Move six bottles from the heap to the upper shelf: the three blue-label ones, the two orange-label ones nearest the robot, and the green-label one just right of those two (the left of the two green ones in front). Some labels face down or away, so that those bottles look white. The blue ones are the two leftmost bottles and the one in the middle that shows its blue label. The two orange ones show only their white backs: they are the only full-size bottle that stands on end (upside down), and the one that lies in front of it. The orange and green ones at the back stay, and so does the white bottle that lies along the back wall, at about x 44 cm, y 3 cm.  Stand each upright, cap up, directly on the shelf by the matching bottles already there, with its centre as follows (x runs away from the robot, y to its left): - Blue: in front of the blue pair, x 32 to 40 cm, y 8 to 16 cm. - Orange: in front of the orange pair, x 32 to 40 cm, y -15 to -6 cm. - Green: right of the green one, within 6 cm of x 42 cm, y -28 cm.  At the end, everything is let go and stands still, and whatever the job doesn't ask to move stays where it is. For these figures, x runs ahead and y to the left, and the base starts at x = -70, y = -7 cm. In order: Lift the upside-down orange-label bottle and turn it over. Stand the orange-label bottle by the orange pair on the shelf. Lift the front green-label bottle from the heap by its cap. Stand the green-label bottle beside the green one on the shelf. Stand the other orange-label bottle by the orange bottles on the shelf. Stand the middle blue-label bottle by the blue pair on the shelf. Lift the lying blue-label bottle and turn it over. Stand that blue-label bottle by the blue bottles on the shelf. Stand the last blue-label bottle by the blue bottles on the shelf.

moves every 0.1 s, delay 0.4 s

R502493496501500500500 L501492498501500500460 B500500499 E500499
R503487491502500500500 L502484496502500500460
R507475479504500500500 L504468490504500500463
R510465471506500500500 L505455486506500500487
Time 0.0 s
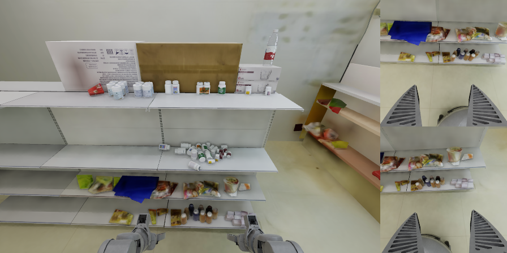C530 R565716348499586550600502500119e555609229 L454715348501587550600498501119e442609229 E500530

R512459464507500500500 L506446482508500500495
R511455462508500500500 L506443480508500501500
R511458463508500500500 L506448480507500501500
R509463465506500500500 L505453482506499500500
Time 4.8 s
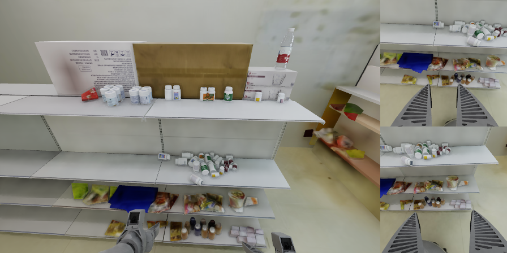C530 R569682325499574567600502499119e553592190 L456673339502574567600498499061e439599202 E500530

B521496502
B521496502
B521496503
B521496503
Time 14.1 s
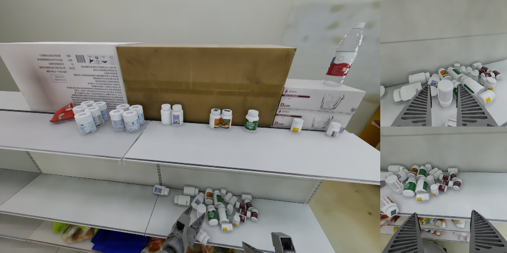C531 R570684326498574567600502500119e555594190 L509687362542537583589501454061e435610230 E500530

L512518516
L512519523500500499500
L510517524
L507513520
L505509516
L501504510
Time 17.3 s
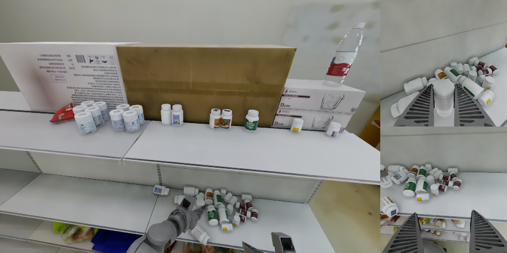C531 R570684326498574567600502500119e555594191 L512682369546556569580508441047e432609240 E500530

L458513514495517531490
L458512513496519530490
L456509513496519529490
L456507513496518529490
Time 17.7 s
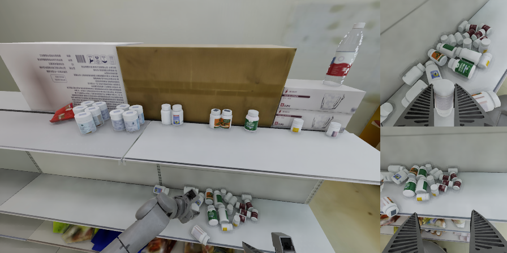C531 R570684326498574567600502500119e555594191 L504691367533582546554524419047e425603265 E500530

L457503511495516530490
L461500508494514530490
L471497505497506525490
L480497500501500521490
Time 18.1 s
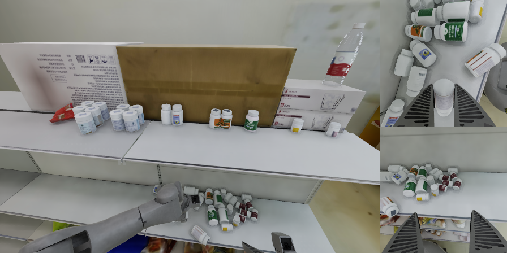C531 R570684326498574567600502500119e555594191 L489701365506595531514530406046e429590290 E500530

L492507498502499512490
L502514501501499503490
L502516500
L503515498
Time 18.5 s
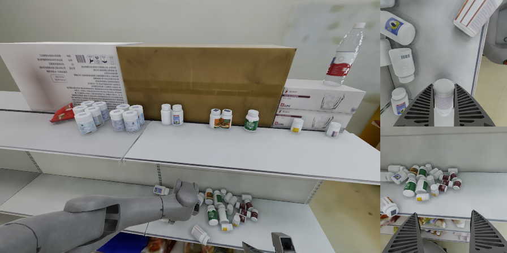C531 R570684326498574567600502500119e555594190 L473704363472593525488522403046e444581303 E500530

L502508499
L502503499
hold
hold
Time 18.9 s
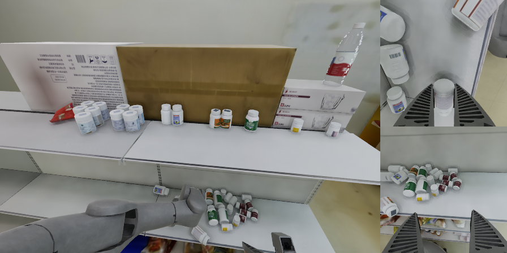C531 R570684326498574567600502500119e555594190 L472709364465590526487523403046e454582302 E500530

hold
L501500500500500499524
L501500500500500499524
L499500500500500500521
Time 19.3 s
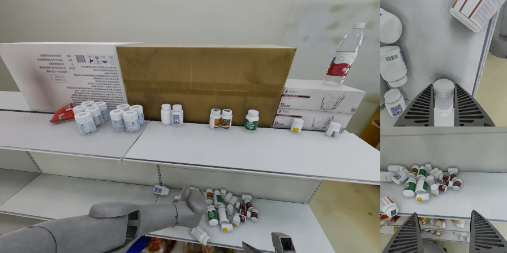C531 R570684326498574567600502500119e555594190 L472710363465590525487522403046e456583301 E500530

hold
hold
hold
hold
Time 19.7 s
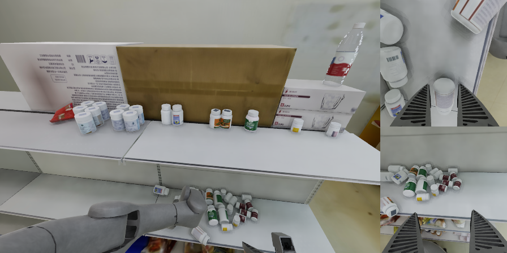C531 R570684326498574567600502500119e555594190 L473710363466590525487522403066e455583301 E500530

L498499500500501496500
L495498500499502492500
L484498501498503484500
L480497501497505477500
L469499500497506476500
L467502499496506476500
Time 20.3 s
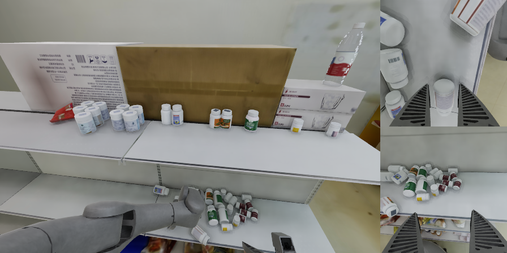C531 R570684326498574567600502500119e555594190 L474710363470592526487523403067e449583301 E500530

L470504498496506478500
L473505499497505481500
L478505499498504485500
L483504501499503488500
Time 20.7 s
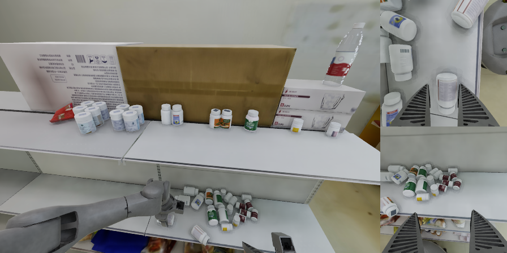C531 R570684326498574567600502500119e555594191 L469708365504597523488523403067e418580295 E500530

L489503501499502491492
L493501502499501493492
L499499504500501496500
L500499503
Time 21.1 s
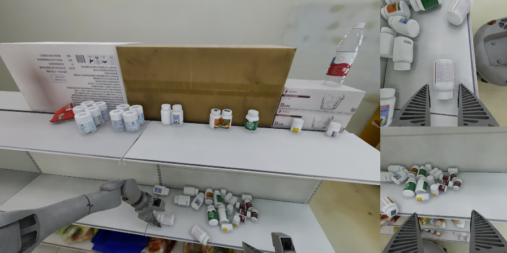C531 R570684326498574567600502500119e555594191 L461709364532593518487523403067e405576288 E500530

L501499502
L500499502
L500499502
L501499502
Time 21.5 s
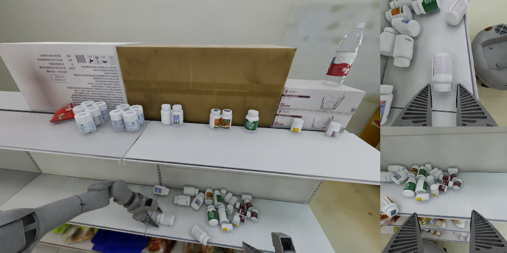C531 R570684326498574567600502500119e555594191 L458710364540590516487522403059e406576289 E500530

hold
hold
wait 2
L499500501500500500460
L499500500500500500460
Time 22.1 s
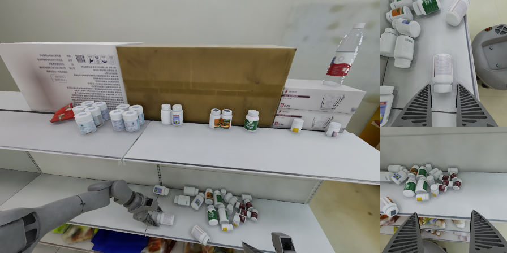C531 R570684326498574567600502500119e555594190 L459710365540590516487523403059e406576290 E500530

L500500500500500500461
L500500500500500500463
L500500499500500500463
L500500499500500500463
L498490496
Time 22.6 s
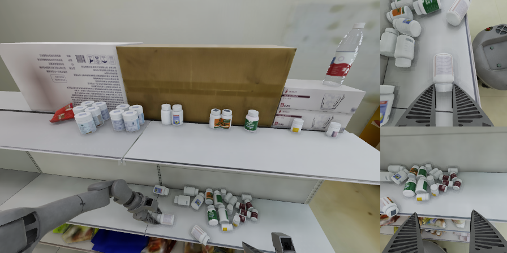C531 R570684326498574567600502500119e555594190 L459710365540590516487523403038e406576290 E500530

L497481494
L502470485501503501490
L508463478503506503490
L522462469509515506490
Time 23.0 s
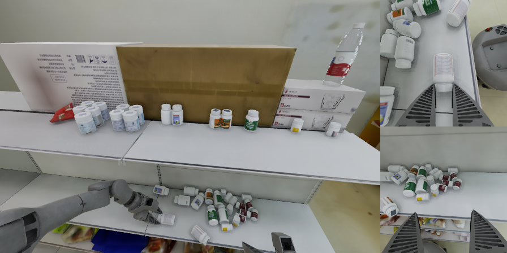C531 R570684326498574567600502500119e555594190 L459709365540590516487523404038e405575289 E500530

L534464463513522508490
L543462461515526506490
L544461463515528505490
L543458465513529504490
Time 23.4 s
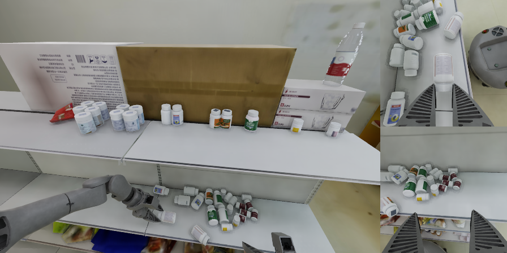C531 R570684326498574567600502500119e555594190 L463696360539590518479528406038e396570282 E500530

L542455465511529503490
L539451468510528501490
L537450469510527500490
L534445475510525498490
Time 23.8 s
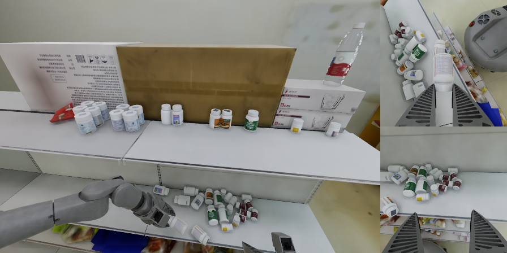C531 R570684326498574567600502500119e555594190 L480679346538589524444543429038e389563276 E500530

L532443478509523497490
L530441483508520496490
L529439487507518495490
L526437491506516494490
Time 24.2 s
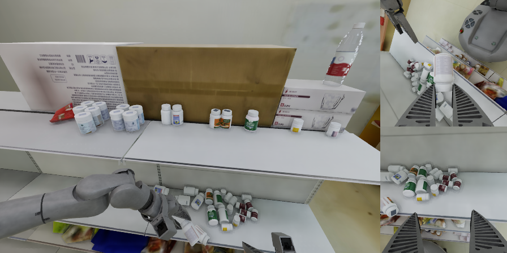C531 R570684326498574567600502500119e555594190 L497659333547586520422551464038e387557276 E500530

L524436493505514493490
L522435494505511493490
L521434495506509493490
L520434496506507494490
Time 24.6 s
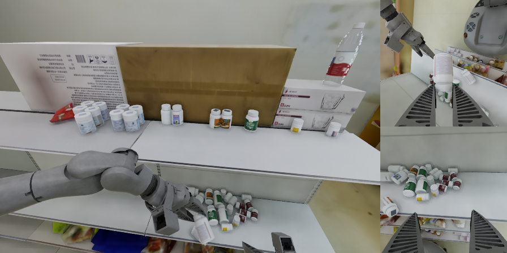C531 R570684326498574567600502500119e555594190 L510634327557580515420559492038e385550277 E500530

L519434497505506494490e503493509
L520434502507504495490e505494512
L520437505508503496490
L522442521512500497490
